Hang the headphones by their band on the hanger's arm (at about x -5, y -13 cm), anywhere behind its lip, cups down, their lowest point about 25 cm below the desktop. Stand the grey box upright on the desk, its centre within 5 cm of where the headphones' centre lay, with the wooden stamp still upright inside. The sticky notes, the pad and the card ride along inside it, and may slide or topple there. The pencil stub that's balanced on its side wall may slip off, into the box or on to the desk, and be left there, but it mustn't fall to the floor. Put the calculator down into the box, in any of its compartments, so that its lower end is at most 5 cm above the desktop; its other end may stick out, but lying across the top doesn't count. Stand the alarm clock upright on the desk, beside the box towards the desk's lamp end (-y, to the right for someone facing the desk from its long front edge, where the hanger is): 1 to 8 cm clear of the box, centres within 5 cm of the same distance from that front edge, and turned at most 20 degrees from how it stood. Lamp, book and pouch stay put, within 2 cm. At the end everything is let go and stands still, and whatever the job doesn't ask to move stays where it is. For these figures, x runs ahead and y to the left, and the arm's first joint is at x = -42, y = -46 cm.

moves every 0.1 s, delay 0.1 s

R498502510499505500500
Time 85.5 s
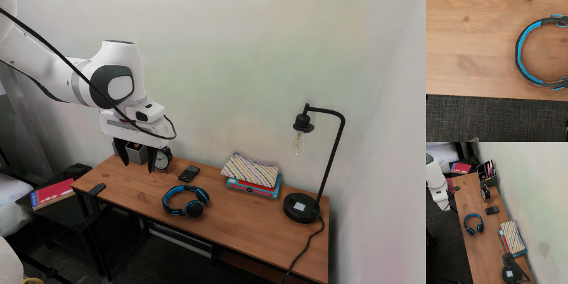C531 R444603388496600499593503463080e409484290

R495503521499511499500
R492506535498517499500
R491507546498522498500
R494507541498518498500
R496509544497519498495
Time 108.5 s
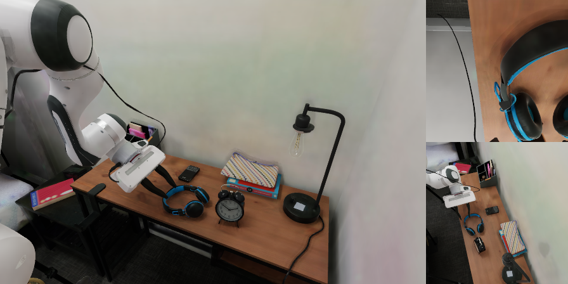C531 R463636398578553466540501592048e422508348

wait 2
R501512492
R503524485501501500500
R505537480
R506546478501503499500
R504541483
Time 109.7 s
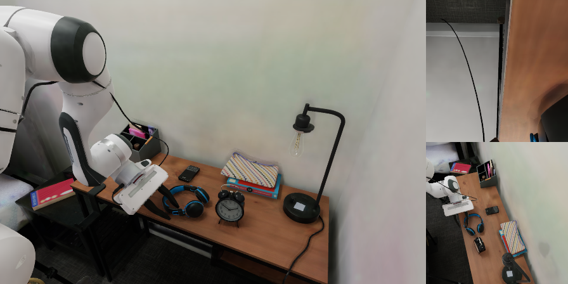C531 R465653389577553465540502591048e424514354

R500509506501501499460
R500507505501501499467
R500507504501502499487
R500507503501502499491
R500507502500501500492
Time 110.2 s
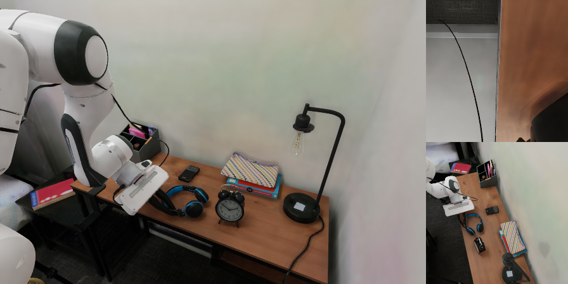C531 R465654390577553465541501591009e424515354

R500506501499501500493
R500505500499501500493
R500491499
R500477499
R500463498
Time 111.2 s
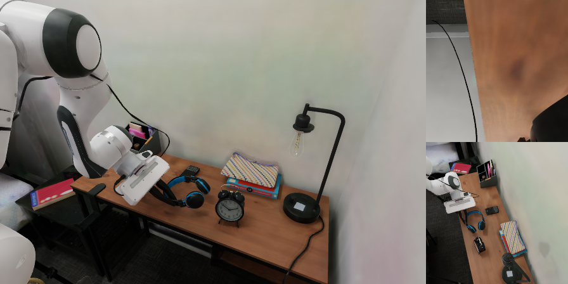C531 R466646394578554467541497591007e424511351

R497484486496501500493
R497485487496501500493
R497485490497501501493
R499488494
R500492497
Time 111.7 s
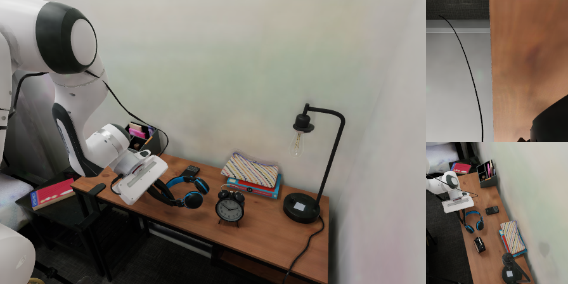C531 R465642391577553465541501591007e423509349

R501497498
R501501499
R501504500
R500504501
R500504502
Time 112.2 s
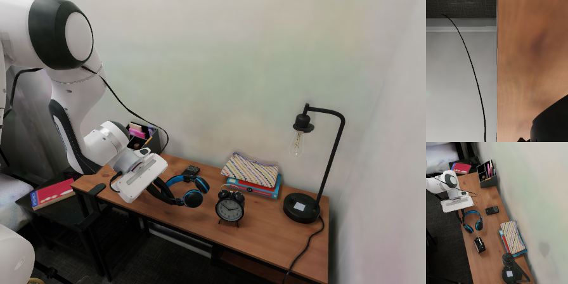C531 R465640390577553464542501591007e423507347

R499504503
R499504503
R500504502
R500504502
R500503503
R501502503
R501502503
R501501502
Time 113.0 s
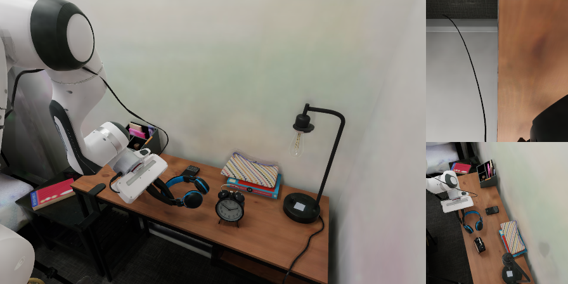C531 R465641390577553464542501591007e423507347

hold
hold
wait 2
R489501501504504500493
R477502502507509501493
R462503503510514502493
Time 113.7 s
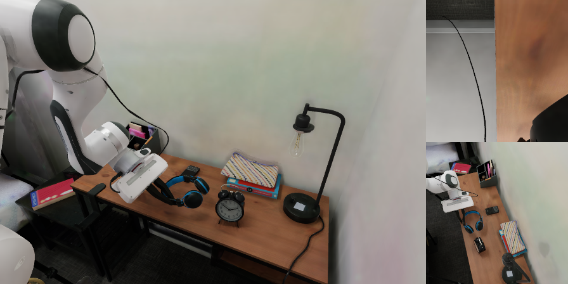C531 R464641391576554463543500590007e423508348

R452503505512517503493
R458502505511514502493
R457502504511515502493
R456503503512517502493
R462502502510515501493
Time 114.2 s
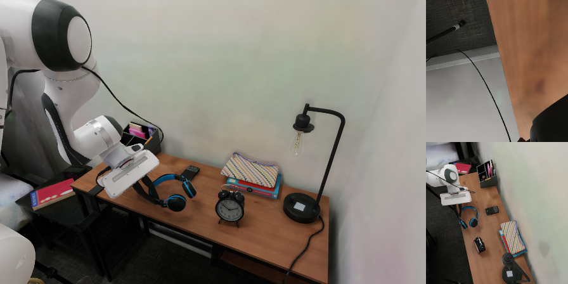C531 R448643392565563457561491578007e421507348

R459502503511515502494
R455503504512517502493
R461503503511515502494
R458502503512515502494
R455502503512517502493
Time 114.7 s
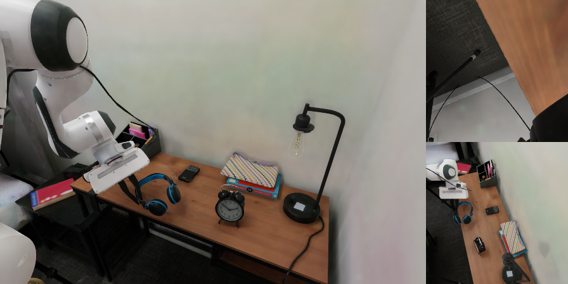C531 R434644394553571454576484564007e419507348

R461501502511515501493
R459499503511515501494
R456499503512517502494
R461499502511515502494
R459498501512515502494
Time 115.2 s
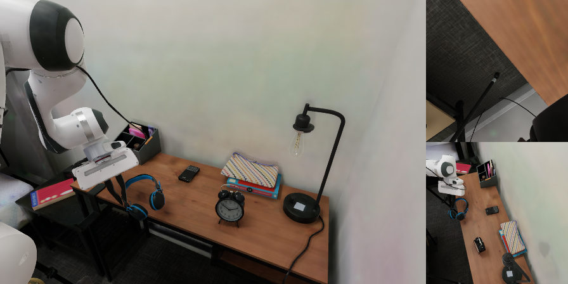C531 R419646395541579454587480545007e418507348

R456497501513517502494
R462496499511514501494
R460496497511515501494
R457497496512517501494
R463497495511515501494
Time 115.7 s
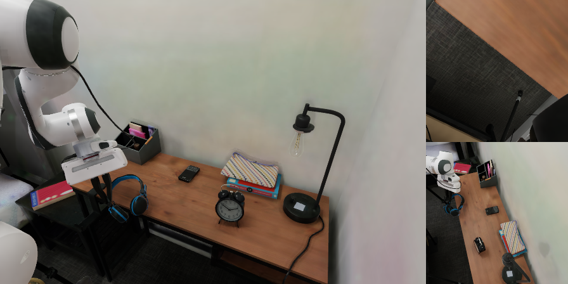C531 R406648398530586458594479526007e416506348

R461496495511515501494
R458496495512517502494
R464496495511515501494
R461496494511516501494
R458496495512517501494
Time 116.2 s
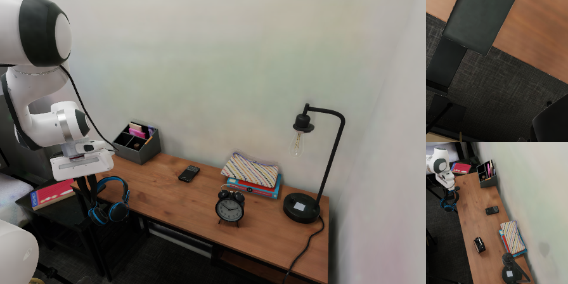C531 R391649400520592465598481504007e414505346

R464496494510515501494
R461496494511515502494
R459497494512517502494
R465497494510515501494
R463498493511516501494
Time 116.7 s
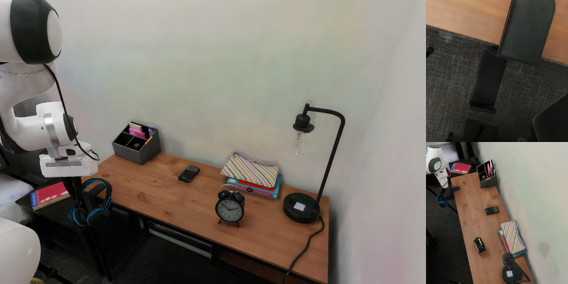C531 R376650402510596475597485483007e410504345

R459498494512517502494
R465498494510515502494
R466505493510515501494
R467513495511515501494
R469517496511514501494
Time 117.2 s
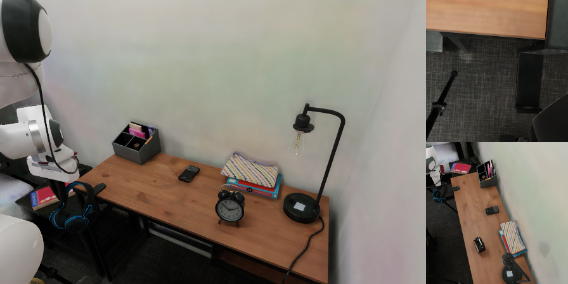C531 R361651403503599487593493463007e406504345

R477529496510511499494
R485540496508507498494
R490548498507505498494
R494541498505503498494
R497542501505502497494
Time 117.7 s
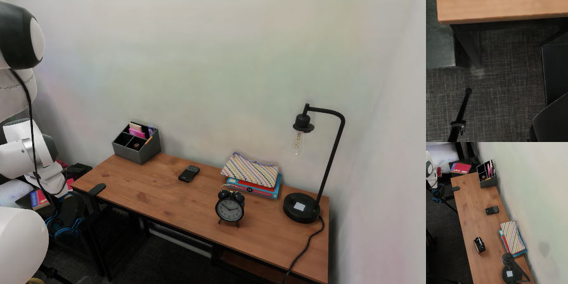C531 R354664402502600498587497451007e397510349

R498543505507501496494
R499546506508500495494
R500550508512500492494
R502551511515499490494
R501541510514499490494
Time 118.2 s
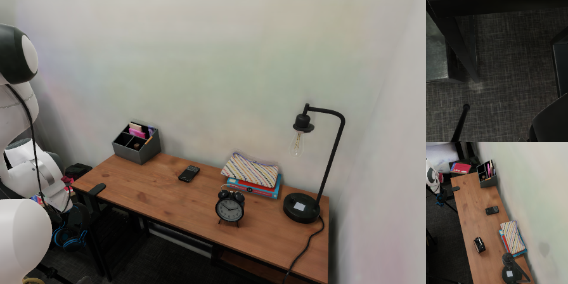C531 R355678404507600506586497449007e386519354

R500537511515499490494
R500533513515499490494
R502529514515498491494e423546464
R501522511512498493494e439538468
R501520509510498494494
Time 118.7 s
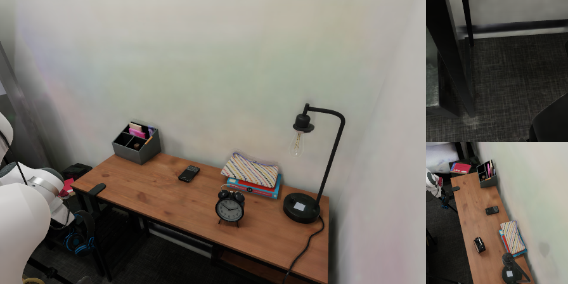C531 R357690407519596523586495448007e362532348

R501517508509499495494
R503514509508499496494
R504512509507500496494
R503511507507500497494e473527477
R502510506506500497494e475526476
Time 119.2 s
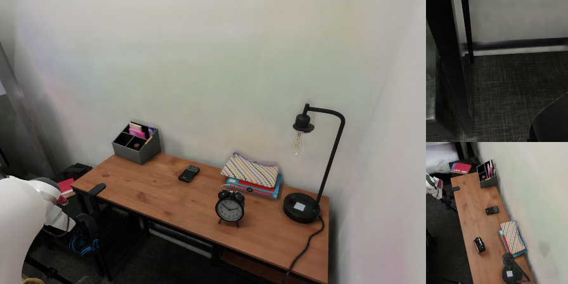C531 R358697410525592532585495448007e348543340

R501509505506498497494
R502509503505497496494
R502505504504497497494
R503502505503497497494
R501500504502497499494
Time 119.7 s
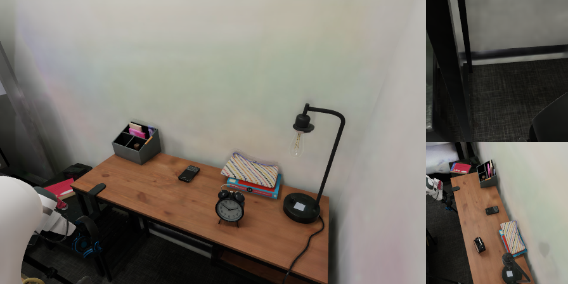C531 R358700410528589536585495447007e343550334

R501500503
R500500503
R500500502
hold
hold
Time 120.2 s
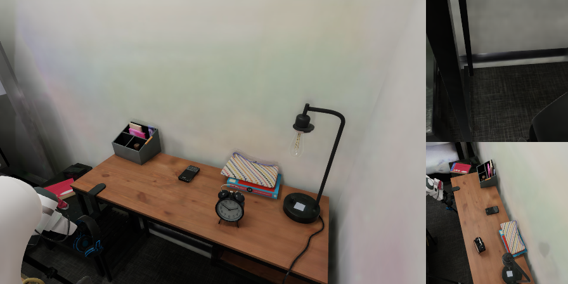C531 R358700411528589537585495448007e342551334

hold
hold
hold
hold
hold
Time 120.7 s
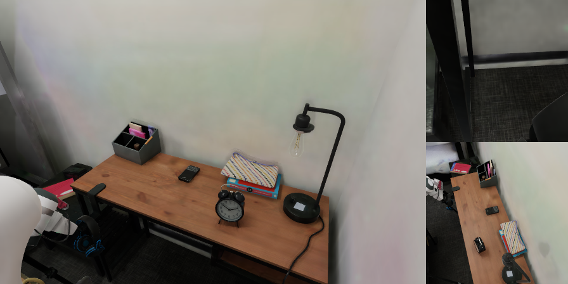C531 R358700411528588538586495449007e341552333

R499499499499500500520
R499499499499500500520
R500499499499501500513
hold
R502500499
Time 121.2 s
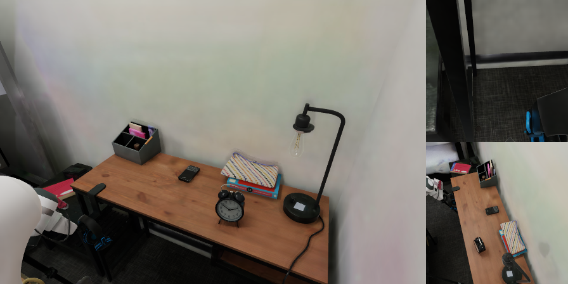C531 R358700411527588538586496450025e342551333

R502500499
R495494488495501501500
R488488477491501503500
R487466473488501505500
R490445474486501505500
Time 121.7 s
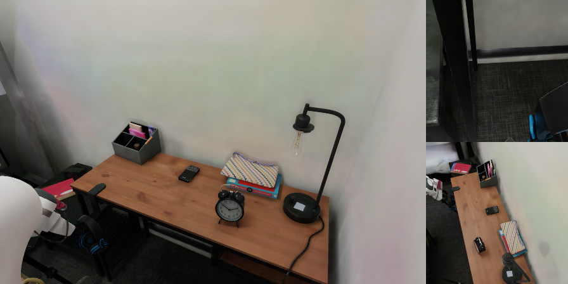C531 R355700409525590535586496450025e344548334

R498425479486500505505
R503413482486499505505
R507432484489499504511
R517434484489499504509
R526437484489498503500e566435494
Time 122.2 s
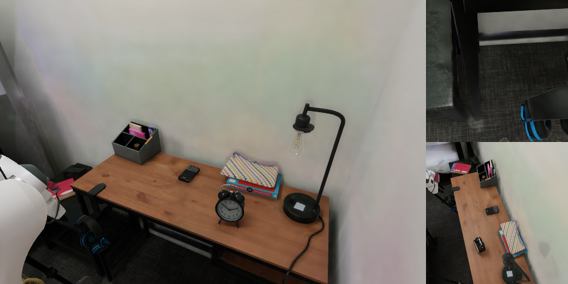C531 R353676406518596523587496450038e363521339

R542443488488498503516e571442496
R555445493489498504516
R559457496490499504521
R558469496492500503514
R552478495493500503507
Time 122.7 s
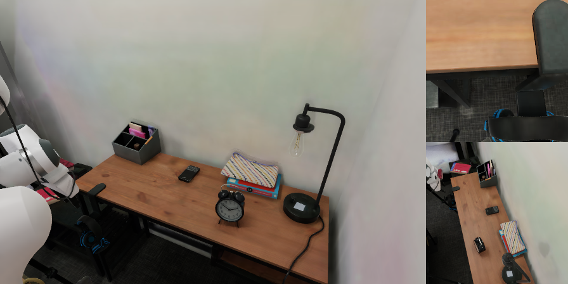C531 R368660408513598513588495453063e383506340

R533488492495500502500
R531490493495500501509
R532490495496500501508
R539488498496500501500
R532489498497500500500
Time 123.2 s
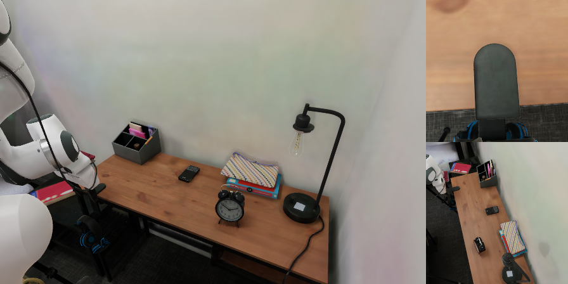C531 R384655410510599509588496454074e395501340

R535488498497500500505
R536487498497500500505
R540486499
R532489497
R533488498
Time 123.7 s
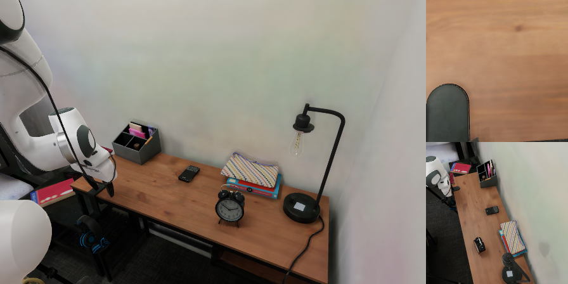C531 R398651413509599509589495454079e402499339

R534488498499500500500
R539487499
R531490497
R533489498
R534489499500500500500
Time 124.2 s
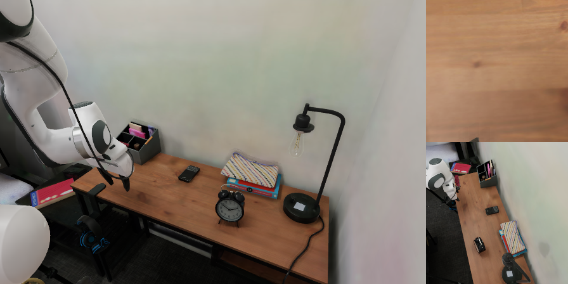C531 R412647416510599510589496455079e408498337

R539488501
R531490500
R533489502501501500500
R534489504502500500500
R539488506503500499500
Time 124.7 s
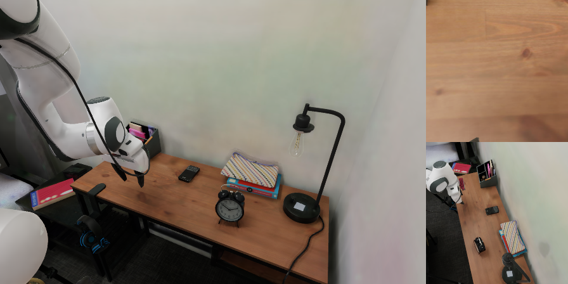C531 R425643418510599511589496455079e413496335

R531490505
R533490507504500499500
R535490509505500499500
R541489510506500498500
R533491508505500499500
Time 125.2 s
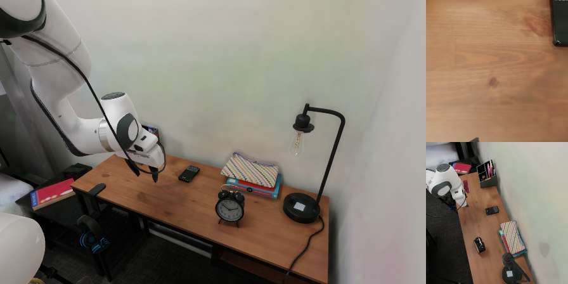C531 R438639420511598515590497456079e417496333

R535491508505500498500
R536491509506500498500
R541490511508500498500
R533492509506500498500
R528504510509500497500
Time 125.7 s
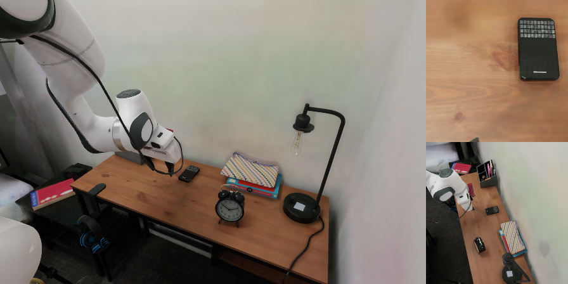C531 R453635423513597522590498456079e421496333

R520513512511500496500
R516521512512500496500
R514525508510500496500
R511526506508499496500
R507523505507499496500
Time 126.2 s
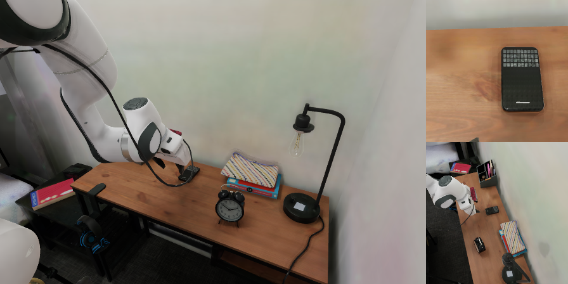C531 R461638427518592536589500455079e424499338

R503519505506499497500
R500517504505499497500
R499515504504500497500
R499514504504500497500
R499514504504501498500
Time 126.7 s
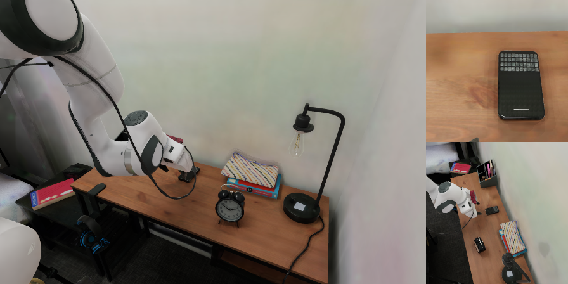C531 R463642428520589542590500457079e424504343

R499512503504501499500
R500510502503502499500
R500507502
R500505502
R499504502
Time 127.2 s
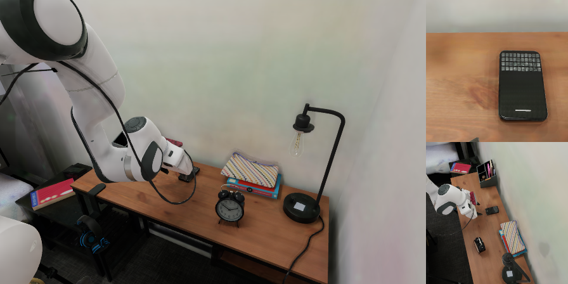C531 R463644429521587544590500457079e423506346

R499504502
R499504501
R499504501
R499503501
hold
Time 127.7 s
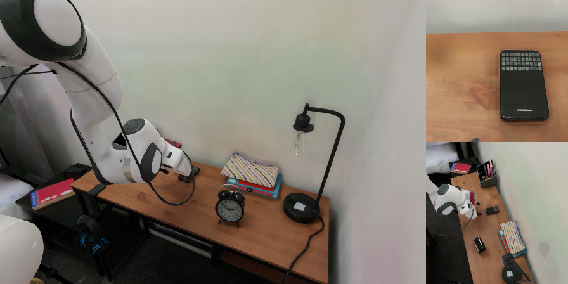C531 R462645429522587544590500456079e422507347

hold
R501499501
hold
hold
hold
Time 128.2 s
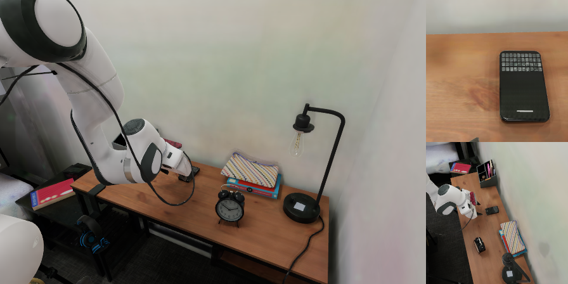C531 R463645429522587545590500456079e422508349

hold
R505508510
R511517520
R515527528
R516533531
R514531526
R511529522
